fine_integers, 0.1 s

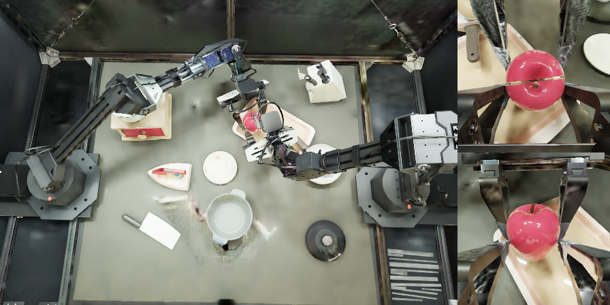R 169 -80 54, 73 35 -58, 42 -91 -2, 54. L 193 -70 36, -74 -32 -59, -40 92 1, 54. Camera -186 -8 1001, 28 1 -96, 2 -100 0
16919,-8049,5412,-25625,-5424,-13069,5354,19276,-7041,3563,4523,-21585,2238,5426

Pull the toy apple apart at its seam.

16961,-8028,5419,-25624,-5419,-13063,5440,19276,-7041,3562,4523,-21585,2238,4889
